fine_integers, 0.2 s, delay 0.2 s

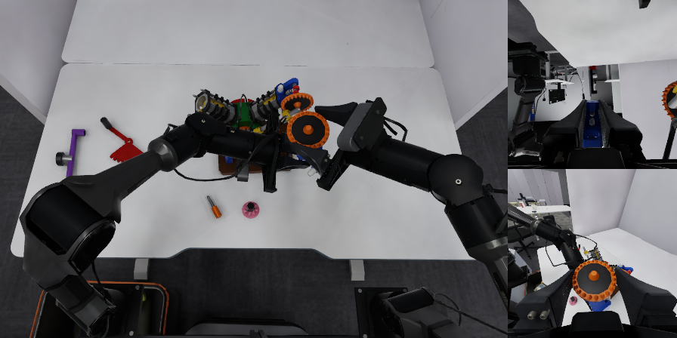R 277 -97 359, 53 76 -37, 84 -54 9, 71. L 284 -103 228, -2 -92 -40, 100 -5 6, 20. Camera -1 3 849, 39 -1 -92, 1 -100 2
27679,-9672,35937,-19644,-11475,-13950,7126,28425,-10335,22833,15664,14315,-9612,2007

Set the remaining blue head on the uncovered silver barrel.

27593,-9638,35605,-19625,-11509,-13856,3052,28422,-10332,23032,15663,14241,-9575,0
